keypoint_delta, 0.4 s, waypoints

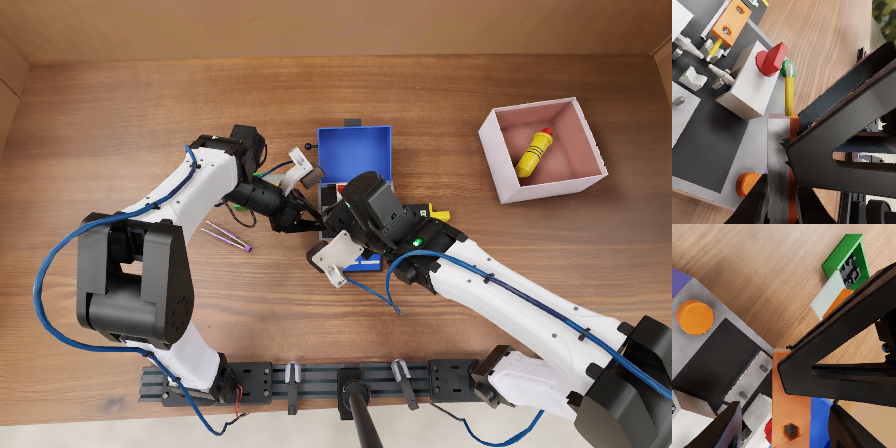R 1 652 218, -49 77 41, -61 -64 47, 43. L -28 664 215, 82 52 -23, 27 -71 -65, 13. Camera 787, 0 95 31, 100 0 0

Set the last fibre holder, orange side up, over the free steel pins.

R499497503503503498497498501 L500500499498504505501496498
